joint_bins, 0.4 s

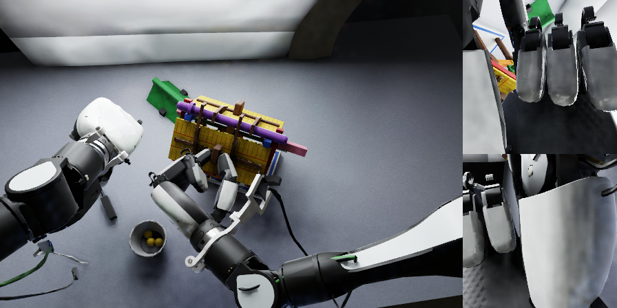R joints -35 -99 50 -120 -56 -46, 421 52 142, 84 -34 -42, -39 -92 -1, 11, tips 23 91 78, 27 58 83, 23 74 8, 40 72 -2, 58 70 -13. L joints 23 -46 46 61 28 20, 426 251 129, -11 4 -99, 94 -32 -12, 20, tips 34 -96 69, 36 -54 75, 15 -76 6, 30 -74 -6, 46 -72 -18. Camera 166 40 744, 40 -2 -92, -6 -100 0

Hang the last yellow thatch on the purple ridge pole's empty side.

125 125 131 124 127 130 0 128 128 128 128 128 128 128 128 128 128 128 128 128 128 128 128 128 128 128 128 128 69 128 128 128 128 128 128 128 128 128 128 128 128 128 128 128
